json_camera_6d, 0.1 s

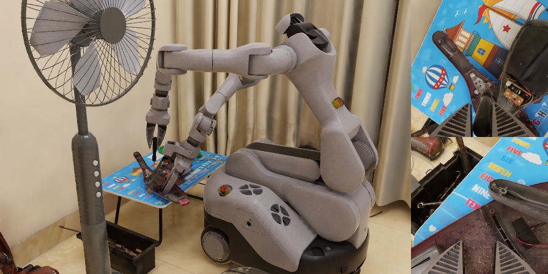R -170 223 1862, -48 83 27, -6 -34 94, 39. L -228 39 1931, -17 91 37, 98 16 7, 25. Camera 875, 0 -94 -34
{"right": {"position": [-0.170, 0.223, 1.862], "rotation": [-0.872, -0.437, -0.220, -0.064, -0.344, 0.937], "gripper": 0.039}, "left": {"position": [-0.228, 0.039, 1.931], "rotation": [-0.001, -0.377, 0.926, 0.985, 0.161, 0.067], "gripper": 0.025}}

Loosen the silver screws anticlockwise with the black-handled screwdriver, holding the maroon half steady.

{"right": {"position": [-0.165, 0.228, 1.863], "rotation": [-0.879, -0.423, -0.219, -0.068, -0.343, 0.937], "gripper": 0.040}, "left": {"position": [-0.232, 0.035, 1.927], "rotation": [-0.357, -0.367, 0.859, 0.920, 0.023, 0.392], "gripper": 0.000}}
